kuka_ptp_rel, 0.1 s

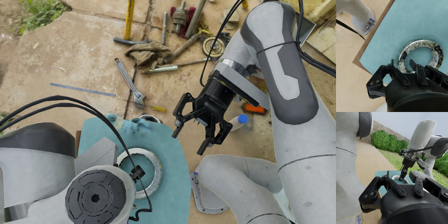R joints -7 -40 4 -147 53 36 31, 68 -170 503, -83 54 -12, 50 83 26, 71. L joints -59 -39 -27 -135 -17 98 61, -29 -12 373, 0 0 -100, 64 -77 0, 59. Camera -7 -73 1016, 28 -10 -95, -2 -100 10

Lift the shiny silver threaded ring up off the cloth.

R: GRIP(70.2)
L: PTP_REL {A1 0.01, A2 0.07, A3 0.03, A4 0.03, A5 -0.02, A6 -0.07, A7 -0.02}
L: GRIP(19.8)
